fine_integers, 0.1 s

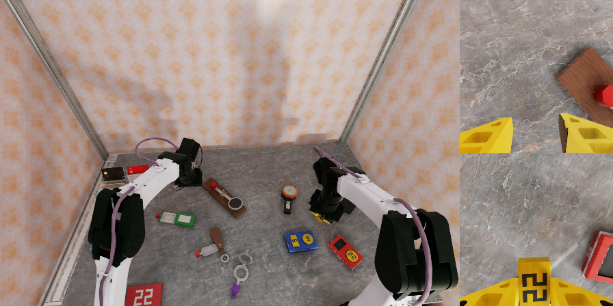R 319 -323 85, 8 -12 -99, -71 -71 3, 22. L 499 131 79, 40 -5 -92, -2 -100 5, 33. Camera -49 8 800, 69 -3 -72, -6 -100 -1
31917,-32308,8546,28255,-11636,1808,2180,49872,13069,7900,30239,-196,6287,3348

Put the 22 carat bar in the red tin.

28587,-35038,8876,27490,-13518,2360,1616,49873,13068,7897,30240,-195,6287,3276
